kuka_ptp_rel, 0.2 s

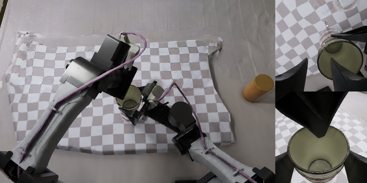R joints 31 72 27 46 -26 1, 289 7 151, 55 84 2, 84 -55 0, 79. L joints -35 99 108 -70 -2 -5, 312 34 189, 41 -24 -88, -50 -86 0, 41. Camera 7 -23 855, 40 0 -92, -5 -100 -2

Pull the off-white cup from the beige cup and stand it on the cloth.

R: GRIP(38.1)
L: PTP_REL {A1 0.13, A2 -0.75, A3 -2.53, A4 1.87, A5 0.06, A6 0.12}
L: GRIP(40.0)
